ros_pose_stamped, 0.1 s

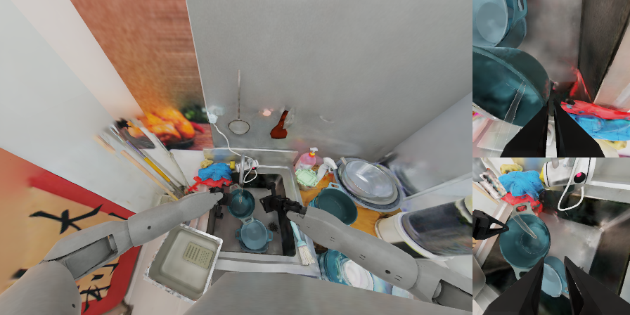R 431 -93 373, 51 38 -77, 35 -91 -22, 33. L 455 118 298, 25 -16 -96, 22 97 -11, 8. Base. Camera 161 57 1092, 62 0 -79, 1 -100 0
right_pose: {position: {x: 0.4306, y: -0.0933, z: 0.3728}, orientation: {x: -0.931, y: -0.137, z: -0.297, w: 0.160}}
right_gripper: {position: 0.0333}
left_pose: {position: {x: 0.4550, y: 0.1176, z: 0.2982}, orientation: {x: 0.104, y: 0.983, z: -0.070, w: 0.132}}
left_gripper: {position: 0.0082}
base: {forward: 0.0000, left: 0.0000, turn_left: 0.000}

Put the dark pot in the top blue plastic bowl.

right_pose: {position: {x: 0.4348, y: -0.0887, z: 0.3654}, orientation: {x: -0.932, y: -0.140, z: -0.296, w: 0.158}}
right_gripper: {position: 0.0343}
left_pose: {position: {x: 0.4599, y: 0.1181, z: 0.3020}, orientation: {x: 0.103, y: 0.983, z: -0.070, w: 0.135}}
left_gripper: {position: 0.0000}
